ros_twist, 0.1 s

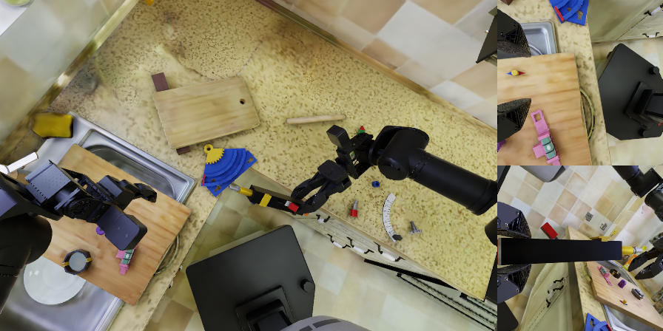R 303 -141 119, -29 93 -21, 62 2 -78, 32. L 435 230 128, -22 -21 -95, -52 85 -7, 55. Camera 363 79 799, 13 -20 -97, -36 -92 14

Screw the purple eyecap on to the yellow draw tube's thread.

right_twist: {linear: {x: -0.008, y: -0.019, z: 0.006}, angular: {x: 0.02, y: -0.08, z: 0.10}}
right_gripper: {position: 0.000}
left_twist: {linear: {x: -0.006, y: 0.041, z: -0.010}, angular: {x: 0.10, y: -0.06, z: 0.07}}
left_gripper: {position: 0.056}
